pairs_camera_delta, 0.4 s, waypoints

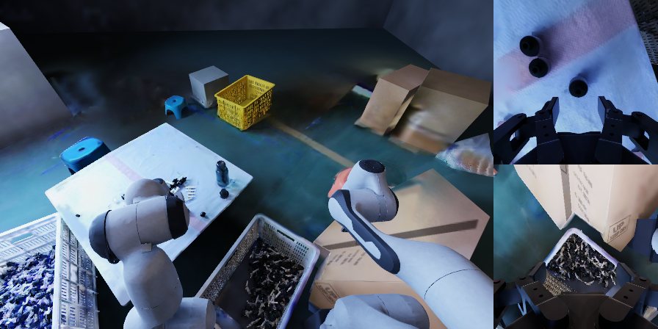R 378 223 877, 4 67 74, 7 74 -67, 85. L -384 299 1148, 0 67 74, 43 67 -61, 48. Camera 1114, -1 -67 -74

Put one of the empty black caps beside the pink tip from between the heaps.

R: grip=+1 | L: position x=+10 y=+7 z=+14 rotation rx=+0.0 ry=+0.0 rz=+0.2
